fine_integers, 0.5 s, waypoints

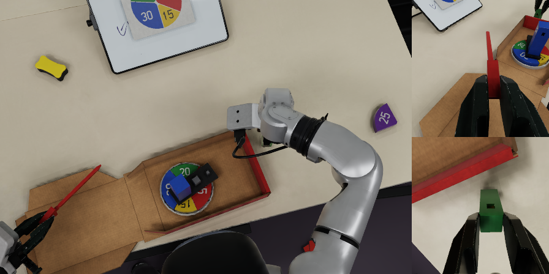R 303 -198 57, -1 -1 -100, 95 -31 -1, 22. L 231 255 166, 56 -76 -34, -80 -60 1, 10. Camera 63 10 929, 29 -8 -95, -27 -96 0
30299,-19774,5714,25392,18487,-292,2160,23087,25469,16567,19841,-9831,13866,960

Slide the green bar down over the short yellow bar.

30278,-19568,5595,25404,18544,-326,3824,23094,25484,16569,19835,-9816,13880,0
